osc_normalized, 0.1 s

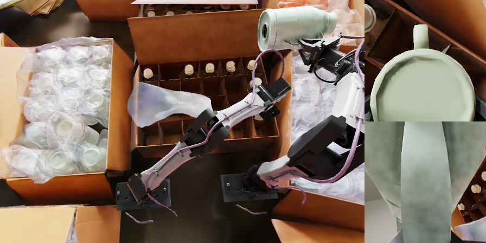R 412 -366 584, 85 44 -29, -28 -10 -96, 14. L 316 -324 304, 25 -40 -88, -85 -52 -1, 85. Camera -15 48 1099, 34 -2 -94, -7 -100 -1

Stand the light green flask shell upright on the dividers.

[0.000, 0.000, 0.000, -0.004, 0.000, 0.000, 1.00, 0.001, -0.003, -0.030, -0.006, 0.006, -0.002, 0.00]
